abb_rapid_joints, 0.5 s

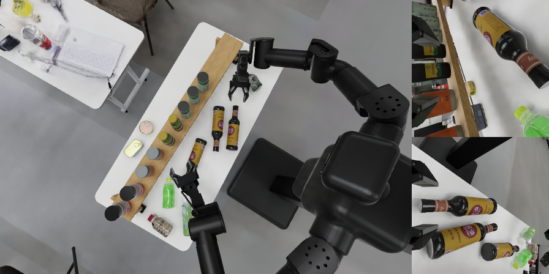R joints -49 -40 67 -53 -24 -25 86, 427 -203 113, -34 68 -65, 91 41 -5, 60. L joints -53 74 -81 -115 -111 -14 -13, 496 229 182, 72 -41 -56, 55 83 10, 77. Camera 397 176 1124, 7 -12 -99, -86 -51 0
T_ROB_R: MoveAbsJ [-48.8,-39.8,66.5,-52.6,-23.9,-25.0,85.6], vmax, fine, tool0;
T_ROB_R: g_MoveTo 59.9;
T_ROB_L: MoveAbsJ [-52.9,73.9,-80.8,-114.8,-110.6,-14.2,-12.6], vmax, fine, tool0;
T_ROB_L: g_MoveTo 77.5;

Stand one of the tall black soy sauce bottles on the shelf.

T_ROB_R: MoveAbsJ [-49.5,-40.5,67.0,-49.5,-19.7,-29.6,83.2], vmax, fine, tool0;
T_ROB_R: g_MoveTo 58.6;
T_ROB_L: MoveAbsJ [-55.8,66.3,-79.0,-120.4,-107.6,-33.8,-17.1], vmax, fine, tool0;
T_ROB_L: g_MoveTo 77.9;
